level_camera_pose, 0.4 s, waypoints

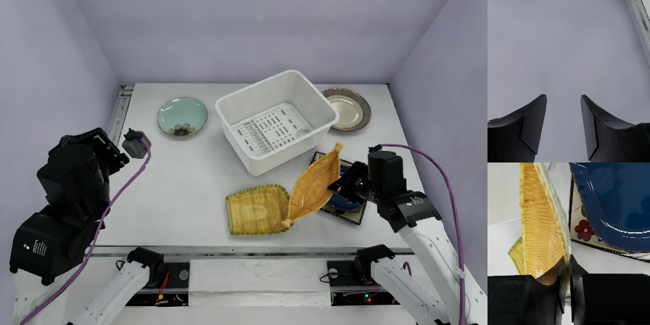R 262 713 335, -23 71 67, 82 51 -26, 2. L -343 465 308, -36 26 89, 26 95 -18, 42. Camera 863, 0 87 50, 100 0 0
R565678334477571567582551474002 L414616327464526589526595482042

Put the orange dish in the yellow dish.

R529694325476560576562570464000
